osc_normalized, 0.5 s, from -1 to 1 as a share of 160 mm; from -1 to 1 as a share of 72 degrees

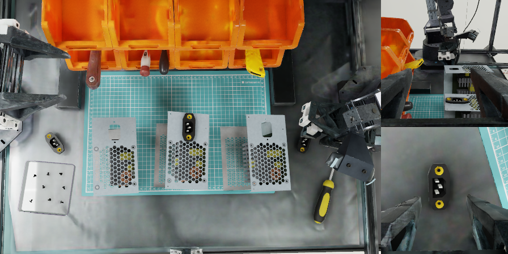R -68 -289 70, -14 24 -96, 35 92 18, 46. L -9 176 341, -4 -100 4, -100 4 4, 56. Camera -161 1 806, 16 -2 -99, -2 -100 2

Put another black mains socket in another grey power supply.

[-0.003, -0.001, 0.000, -0.001, -0.002, 0.000, -0.65, 0.000, 0.000, 0.000, 0.000, 0.000, 0.000, -1.00]
